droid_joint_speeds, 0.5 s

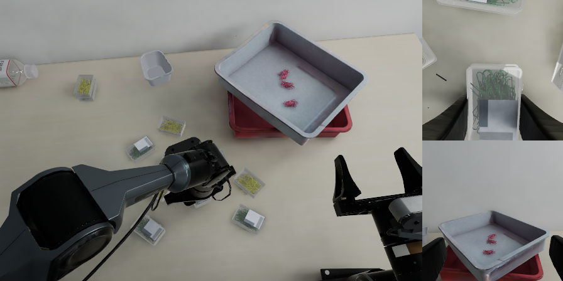R joints 2 1 1 2 2 -2, 189 -295 259, 100 3 3, 3 -100 0, 100. L joints -50 125 -79 12 49 -83, 255 -8 17, 15 8 -99, 34 -94 -2, 42. Camera -3 -4 721, 49 -6 -87, -11 -99 1

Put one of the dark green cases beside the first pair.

[0.00, 0.00, 0.00, 0.00, 0.00, 0.00, 0.00, 0.04, -0.17, -0.07, -0.04, 0.23, 0.11, 1.00]
